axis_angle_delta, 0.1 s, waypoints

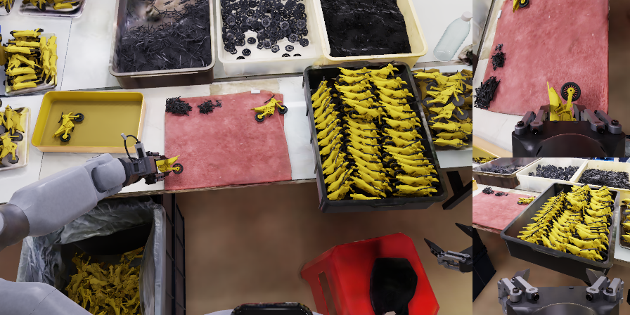R 295 -447 207, 74 31 -59, 39 -92 0, 90. L 569 248 54, 47 -35 -81, -88 -18 -43, 37. Camera 21 28 1145, 46 1 -89, -2 -100 -2

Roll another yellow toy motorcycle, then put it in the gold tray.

left position: -1.1 -4.0 0.0; rotation: 0.07 -0.99 -0.11 9.1; gripper: 0.0
